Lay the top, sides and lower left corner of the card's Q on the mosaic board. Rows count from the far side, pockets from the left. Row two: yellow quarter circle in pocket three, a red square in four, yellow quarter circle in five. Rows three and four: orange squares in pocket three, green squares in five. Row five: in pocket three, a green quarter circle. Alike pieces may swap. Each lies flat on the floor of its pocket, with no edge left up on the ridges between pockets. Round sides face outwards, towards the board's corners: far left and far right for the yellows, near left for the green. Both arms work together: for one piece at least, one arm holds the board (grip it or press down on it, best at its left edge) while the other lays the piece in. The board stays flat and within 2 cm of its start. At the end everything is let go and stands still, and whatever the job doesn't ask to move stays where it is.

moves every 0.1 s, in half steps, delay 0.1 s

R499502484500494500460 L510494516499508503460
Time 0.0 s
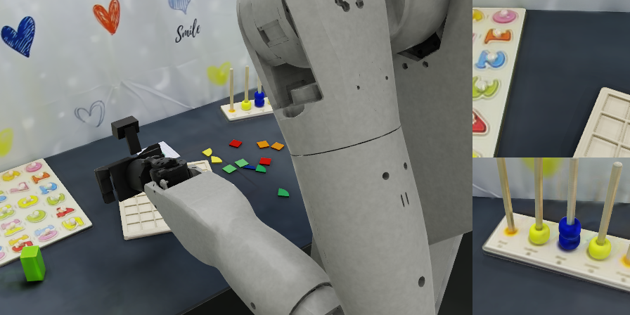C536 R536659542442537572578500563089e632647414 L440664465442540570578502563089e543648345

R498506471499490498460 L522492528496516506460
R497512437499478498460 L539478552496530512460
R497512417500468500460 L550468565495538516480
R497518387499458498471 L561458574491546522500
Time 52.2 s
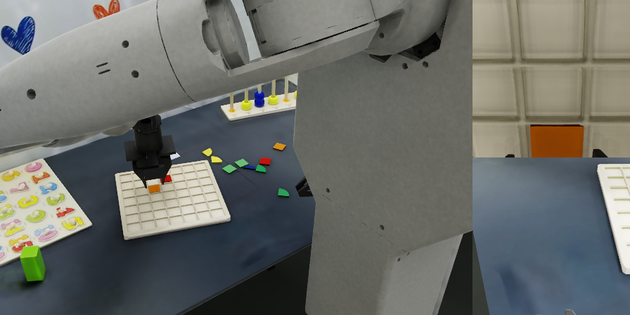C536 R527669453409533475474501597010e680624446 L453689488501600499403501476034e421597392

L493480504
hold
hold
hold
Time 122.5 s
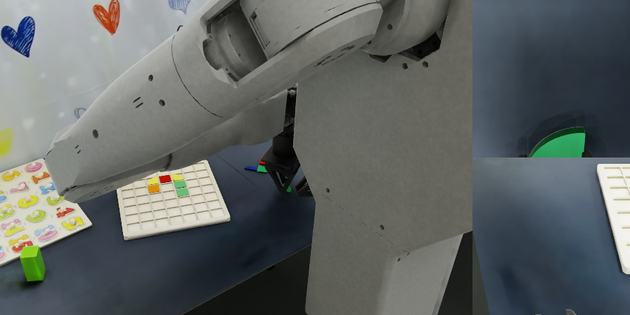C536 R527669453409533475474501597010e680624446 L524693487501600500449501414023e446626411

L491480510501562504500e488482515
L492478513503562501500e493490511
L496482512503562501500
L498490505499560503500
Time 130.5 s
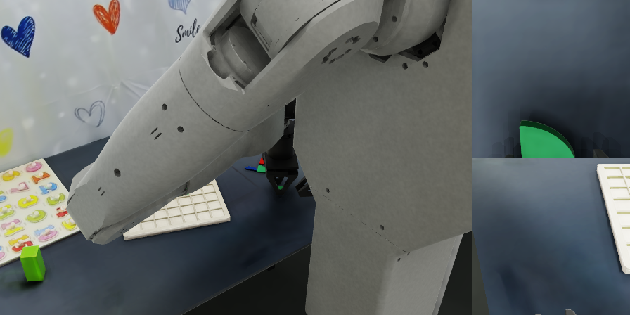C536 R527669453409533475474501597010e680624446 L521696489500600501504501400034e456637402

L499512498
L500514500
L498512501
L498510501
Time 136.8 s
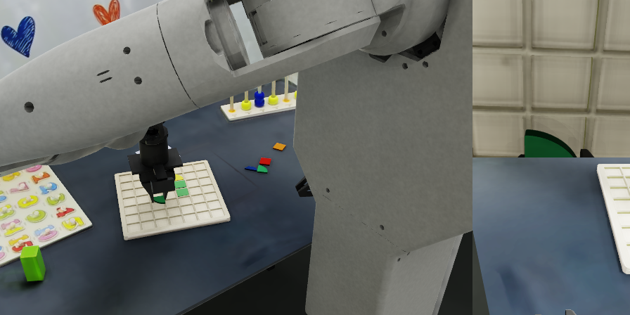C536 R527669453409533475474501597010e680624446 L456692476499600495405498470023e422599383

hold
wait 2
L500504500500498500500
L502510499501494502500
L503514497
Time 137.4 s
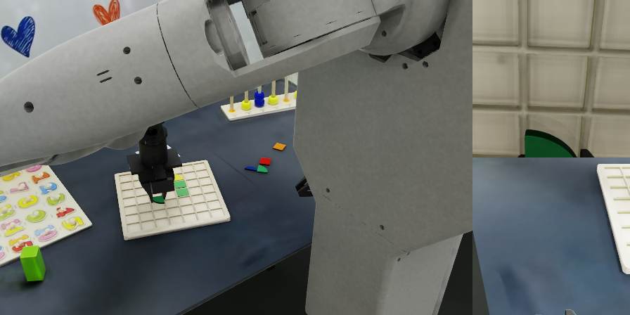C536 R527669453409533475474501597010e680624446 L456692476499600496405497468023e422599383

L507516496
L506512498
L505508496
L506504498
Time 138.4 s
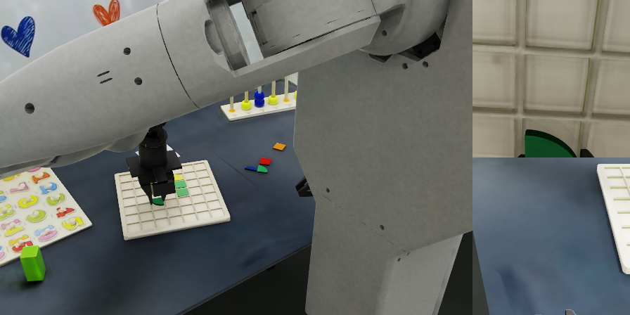C536 R527669453409533475474501597010e680624446 L456694476498600496406497467023e422600383

hold
hold
hold
L501500497
L501498496
L500498494
L501500496
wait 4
L497500499
hold
L496502499
L497502499
hold
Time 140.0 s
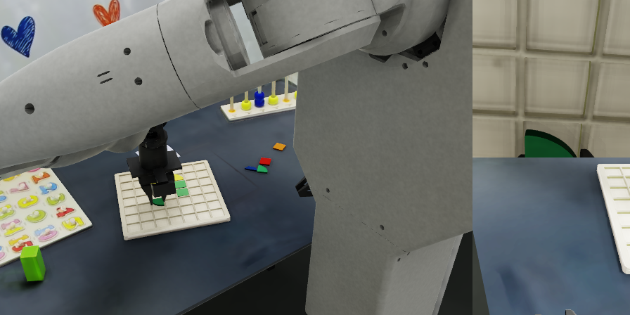C536 R527669453409533475474501597010e680624446 L456694476498600496406497467023e422600383

hold
hold
hold
L501502502
hold
L503500503
L504500505
L503500503
hold
hold
hold
hold
L501502502
L500502500
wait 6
L502500499
L503500501
L503500503
L503500503
hold
hold
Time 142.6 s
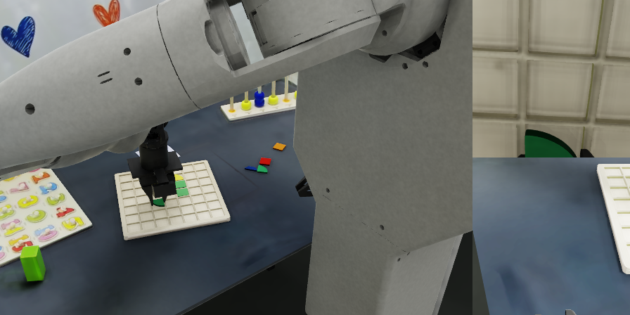C536 R527669453409533475474501597010e680624446 L456694476498600496406497467023e422600383

hold
hold
L500500500500502500513
L500500500500502500513
L500500500500500500509
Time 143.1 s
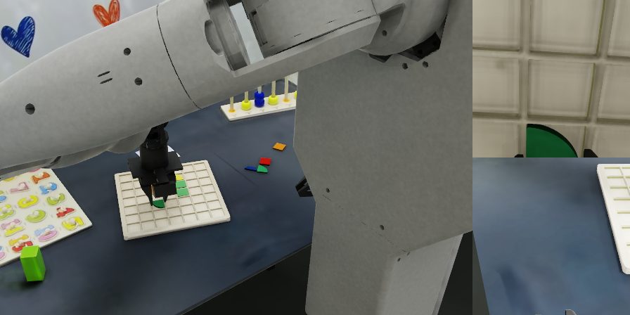C536 R527669453409533475474501597010e680624446 L456694476498600496406497467034e422600383

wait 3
L500492500
L500484500
L509462507
L518442515
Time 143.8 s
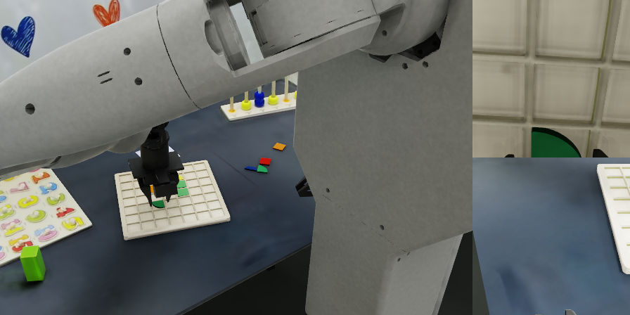C536 R527669453409533475474501597010e680624446 L457694475499600495406497467034e422600383

L512454517
L500476513
L496496501
hold
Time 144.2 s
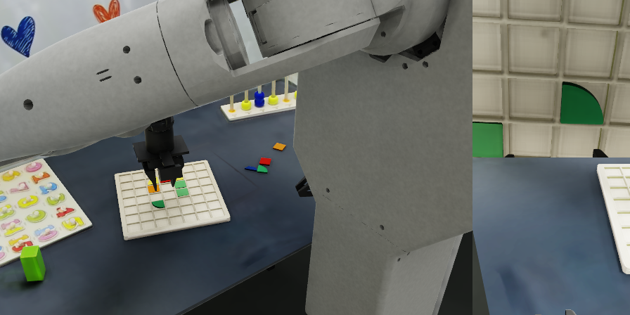C536 R527669453409533475474501597010e680624446 L460686478499600497405498468034e421598384

hold
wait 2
L510500509500496500500
L522500520500494500500
L551500544500488500500
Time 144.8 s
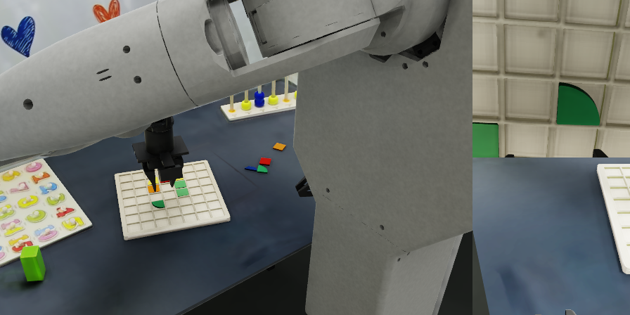C536 R527669453409533475474501597010e680624446 L459686478498600496406497465034e422599387

L580500566501484497500
L605500584503480497500
L614500592503476497500e553566592
L617500593503476497500e564570594
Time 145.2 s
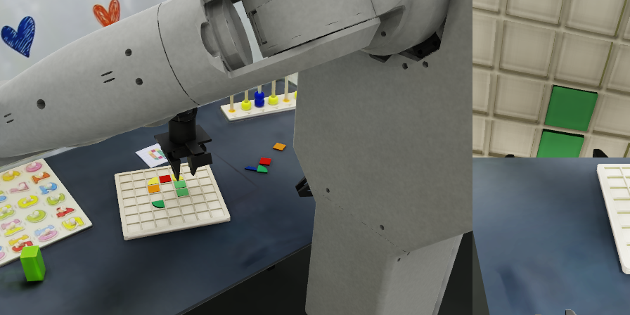C536 R527669453409533475474501597010e680624446 L474685492498600497413497451034e427606400

L624506590502474495500
L625508586501474497500
L622504591501474497500
L622500596503474497500e581538605
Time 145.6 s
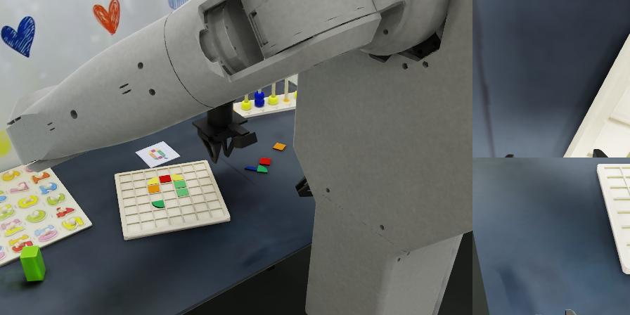C536 R527669453409533475474501597010e680624446 L493687508499600498424498436034e439615417

L622498597503474497500e587530605
L615498589503476497500e584524598
L609498583501478497500e584518590
L594500569502482499500
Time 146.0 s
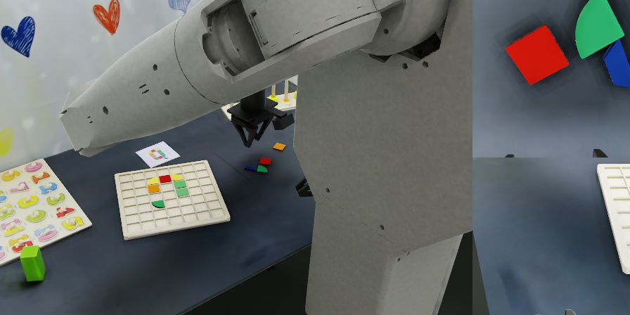C536 R527669453409533475474501597010e680624446 L512687524500600500436500423034e452620433

L579502557502484499500
L552518535501490497500
L529534517
L508536506e512500511
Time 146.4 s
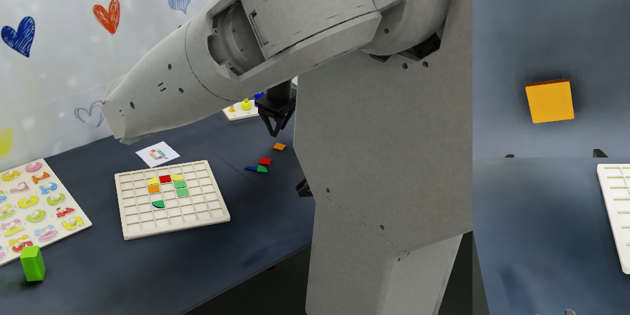C536 R527669453409533475474501597010e680624446 L523688533501600501442502419034e462622442

L502530499e505496509
L502512499
L503496508
L503492509
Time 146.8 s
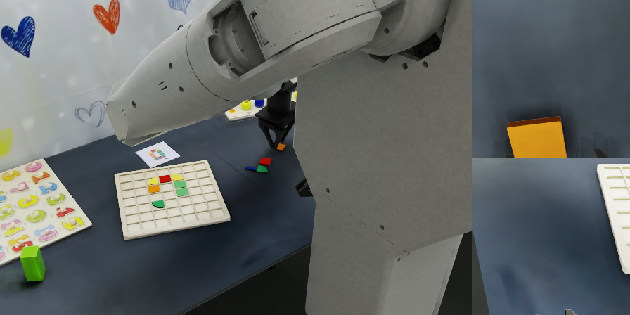C536 R527669453409533475474501597010e680624446 L522694531500600500442500419034e463623442

L504496505
L503496503
L503498503
L503498503
L503498503
hold
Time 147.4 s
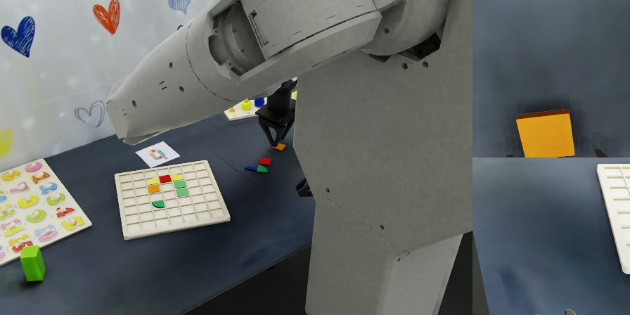C536 R527669453409533475474501597010e680624446 L523693532500600500442500419034e463622442

hold
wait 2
L500504500500490500500
L503508501500482500500
L504514499500482500500
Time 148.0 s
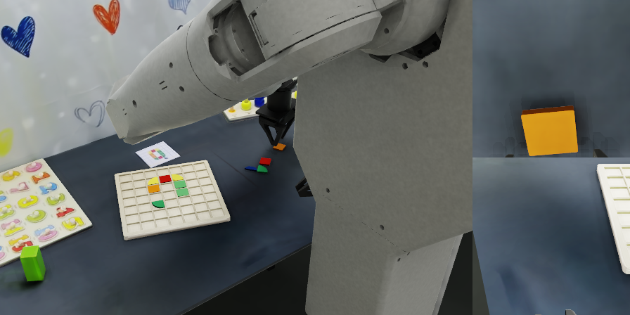C536 R527669453409533475474501597010e680624446 L522693533500600501446501416034e464622442

L507518496498484501500
L508518493498490501500
L506512494
L505504496
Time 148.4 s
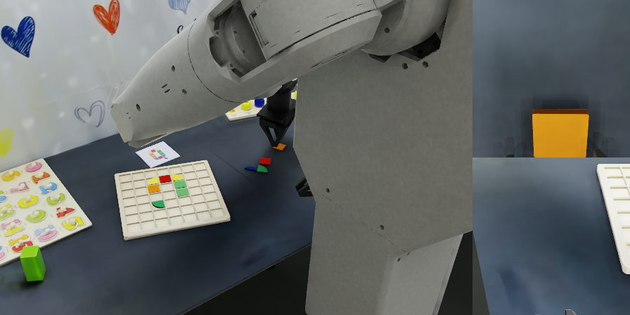C536 R527669453409533475474501597010e680624446 L523695533500600501454501411034e465624442

L501502497
L501502497
L503504497
L503502497
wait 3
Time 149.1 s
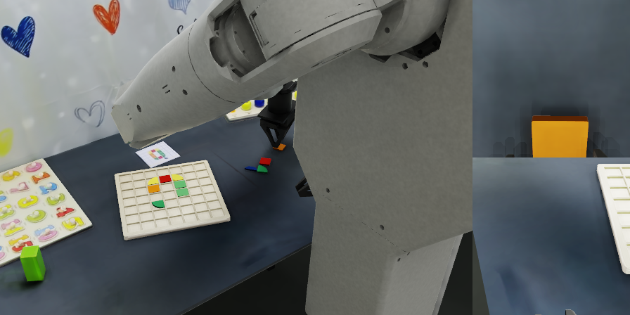C536 R527669453409533475474501597010e680624446 L523695533500600501454501411034e466624442

hold
L501504496
L501508491
L499508492
L498512494
L499514498
L499514498
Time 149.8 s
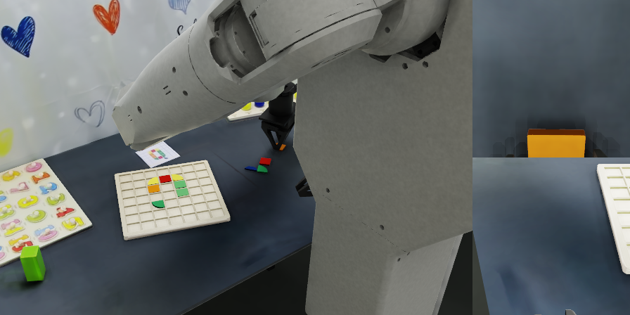C536 R527669453409533475474501597010e680624446 L524697532500600501454501411034e466625442

L499510496
L497506497
L497504499500500500486
L497504499500500500486
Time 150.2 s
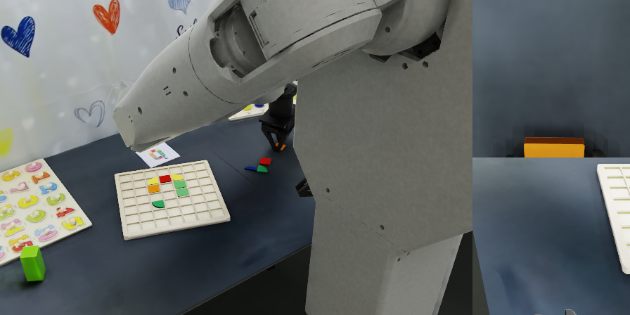C536 R527669453409533475474501597010e680624446 L524697532500600501454501411030e466625441

L497504499500500500491
L498504501
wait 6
L500478500
L497456499
L476444485500510500500
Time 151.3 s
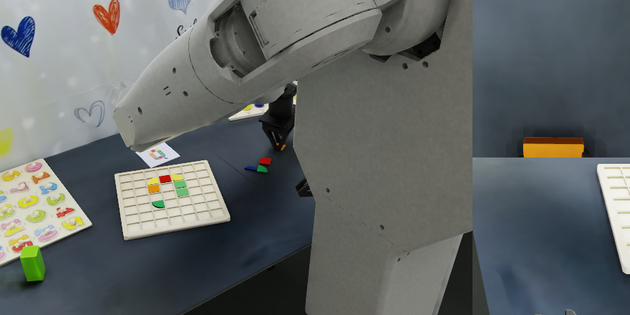C536 R527669453409533475474501597010e680624446 L525696531500600501454501411023e464624440

L456446471500520500500
Re503496522 L441456476501516502500
Re505496526 L433476470499514503500
L434486461498518501500e438470466
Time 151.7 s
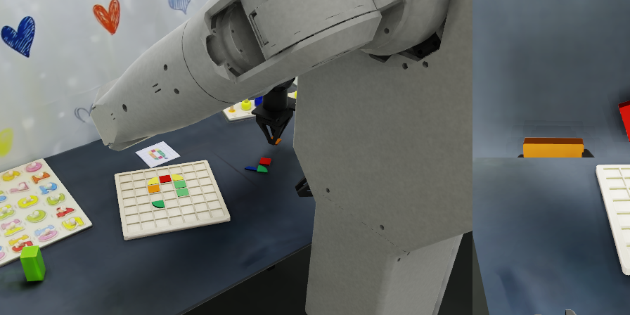C536 R527669453409533475474501597010e680624447 L519690527501600502445502417023e457622437

L436488456498518501500e438468462
L426488458499518503500
L425488460501518502500
Re503496520 L431486460501518502500
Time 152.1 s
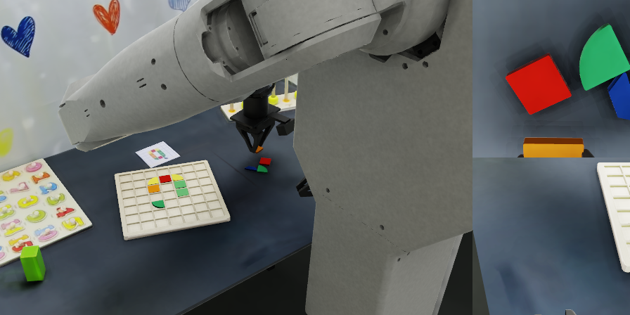C536 R527669453409533475474501597010e681623449 L506689517502600500433501426023e446617428

Re503496522 L429488461501518504500
L430488456501520502500
R501500504 L433488458501518502500e461486443
R483506506501504496500 L429488459499518503500e465488440
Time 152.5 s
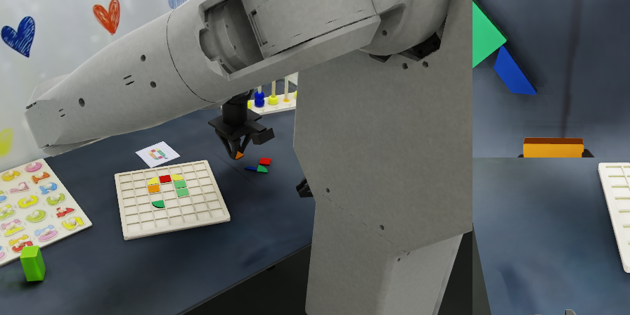C536 R527669453409533475474501597010e680623451 L496689510502600500424501435023e438613420

R468514511502506493500 L431490458499518503500
R457512517502508493500 L436492456501518502500
R445518523501510491500 L436492454501518502500
R435524527502510489500 L433490458499516503500
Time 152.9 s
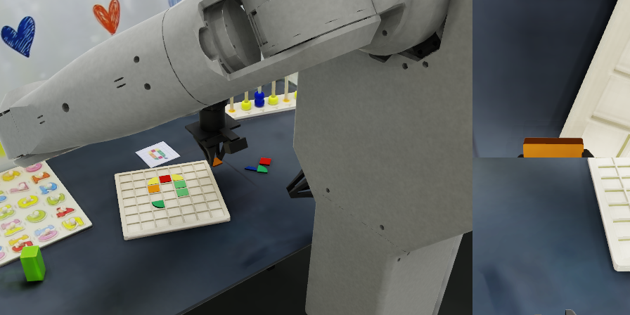C536 R522672455410539479477501597010e675628450 L484689502502600500416502445023e432610410

R426524530502510489500 L432486462499516504500e475482445
R446510523502508493500 L452486478501512504500e486492460
R446512523502508493500 L455488475503512501500
R444524521502510489500 L453496463500516500500
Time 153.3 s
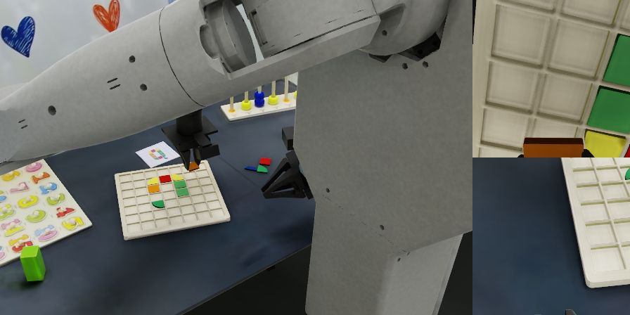C536 R510676460413546485484502599010e662639447 L472687496500600502411501455023e427606399

R431530528504512486500 L446494455498518501500
R444510521502508493500 L447492470499510504500
R449518518501506496500 L448494471499510504500
R450536519501506491500 L447494470501516502500
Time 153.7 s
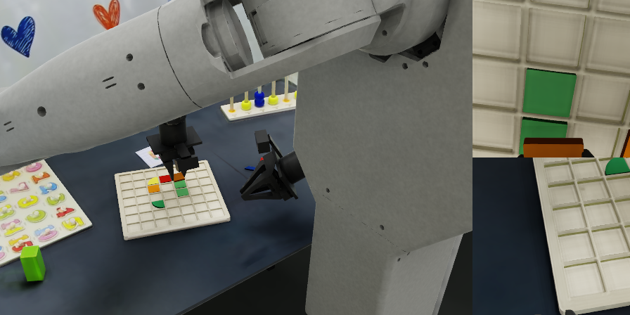C536 R499680464415552490490501599010e651646446 L464688488501600500407501464023e424603391

R447548518502508489500 L447492468501516502500
R450522515502506495500 L448492471501510504500
R465522510 L463500483501504504500e487472486
R479528505 L480504492e489478499
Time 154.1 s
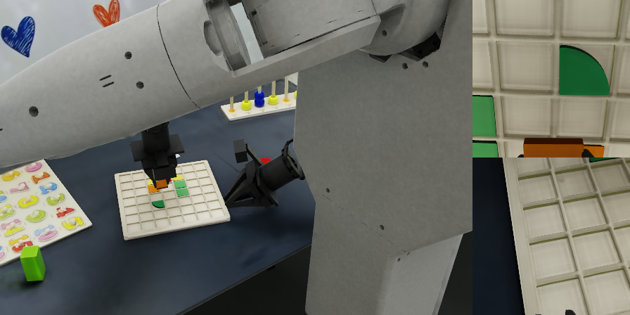C536 R491687467418556494494501600010e642650446 L456689482501600500404501472023e422600386

R485534505 L484500501
R486526503 L482492508503502503500
R489512499 L486494507
R494508500 L489500504
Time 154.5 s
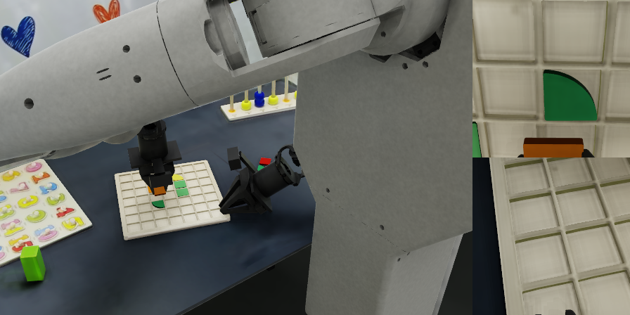C536 R489693468419558494494501600010e639651446 L456691481502600500404502474023e421599385

R497510499 L488504502
R499512498 L490506501
R499514498 L492500503
R499516498 L495496504
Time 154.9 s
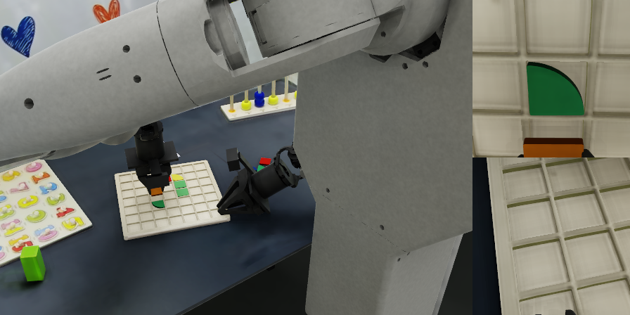C536 R488694468417556494493501600010e639651446 L454692482501600501404501473023e421599385

R501520497 L497494503
R504522499 L497494503
R506520498 L498496501
R506520498 L499496503
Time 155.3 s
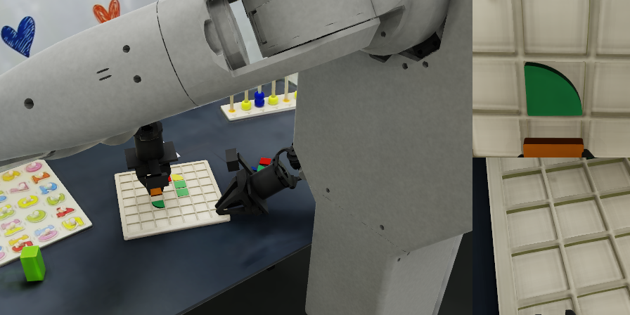C536 R488694468417555494493501600010e638652446 L454692482501600501404501473023e421599385

R506520500
R506520500
R506520500
R506518500
R508518497
R508518497
R506514498
R506514498
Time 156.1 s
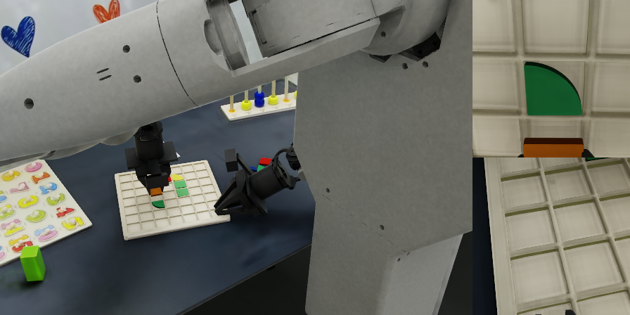C536 R487694468416555494493500600010e638652446 L454692482501600501404501473023e421599385

R506514498
R506514498
R506514498
R506514498
R506514498
R506514498
R506514498
R506514498
R506514498 L502506499
R508514497 L503512497500504500500
R508514497 L504510499
R506514498 L506512498
R506514498 L505516496
R508514497 L505512496
